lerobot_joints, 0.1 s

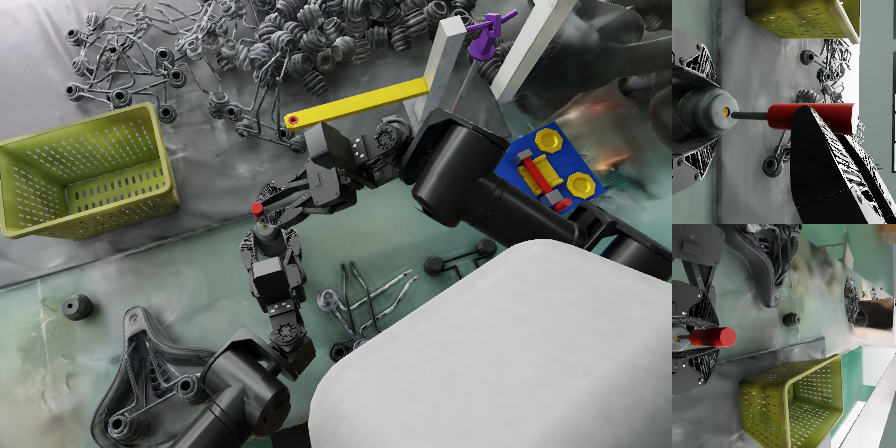R joints -26 -22 40 -108 -8 40 52, 410 106 191, 7 85 -51, 100 -9 -1, 19. L joints 0 37 -54 -110 39 1 54, 414 113 76, 91 -1 -42, -1 -100 0, 49. Camera 152 58 894, 27 -9 -96, -30 -95 0
{"right_j1.pos": -26.0, "right_j2.pos": -22.0, "right_j3.pos": 40.4, "right_j4.pos": -107.9, "right_j5.pos": -8.0, "right_j6.pos": 39.6, "right_j7.pos": 51.6, "right_grip.pos": 20, "left_j1.pos": -0.2, "left_j2.pos": 37.3, "left_j3.pos": -54.3, "left_j4.pos": -110.0, "left_j5.pos": 38.6, "left_j6.pos": 0.6, "left_j7.pos": 54.3, "left_grip.pos": 53}

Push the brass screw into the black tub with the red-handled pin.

{"right_j1.pos": -26.6, "right_j2.pos": -21.5, "right_j3.pos": 40.8, "right_j4.pos": -107.2, "right_j5.pos": -7.8, "right_j6.pos": 39.7, "right_j7.pos": 51.7, "right_grip.pos": 0, "left_j1.pos": -0.2, "left_j2.pos": 37.3, "left_j3.pos": -54.3, "left_j4.pos": -110.0, "left_j5.pos": 38.6, "left_j6.pos": 0.6, "left_j7.pos": 54.3, "left_grip.pos": 8}
